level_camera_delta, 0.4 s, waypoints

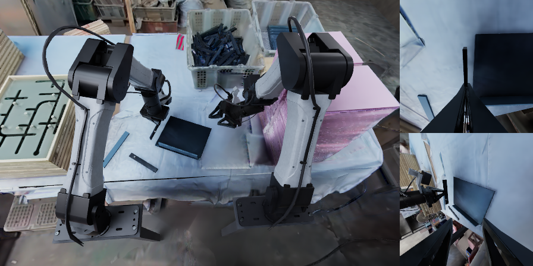R 87 640 443, -70 70 14, 69 71 -12, 53. L -155 714 471, 2 100 -1, 94 -3 -33, 4. Camera 768, 3 86 51, 100 -4 0

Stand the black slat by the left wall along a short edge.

R500500500500500500501 L505511497500501503496
